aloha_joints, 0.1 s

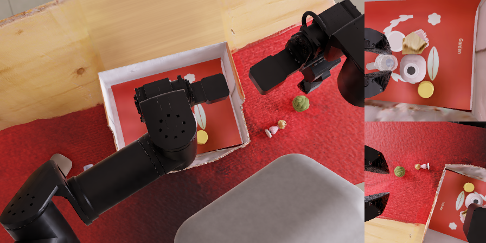R joints -56 -64 76 -134 20 55 83, 344 -240 180, 0 0 -100, 97 24 0, 34. L joints -43 16 -81 -94 -39 75 -79, 365 32 31, 0 0 -100, -100 3 0, 28. Camera 152 61 1158, 18 -6 -98, -32 -95 0
[-0.755, 0.279, -1.415, -1.635, -0.680, 1.308, -1.379, 0.30, -0.980, -1.114, 1.325, -2.333, 0.346, 0.953, 1.448, 0.36]

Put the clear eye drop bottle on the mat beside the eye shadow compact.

[-0.754, 0.280, -1.414, -1.637, -0.680, 1.308, -1.378, 0.03, -0.980, -1.114, 1.325, -2.333, 0.346, 0.953, 1.448, 0.37]
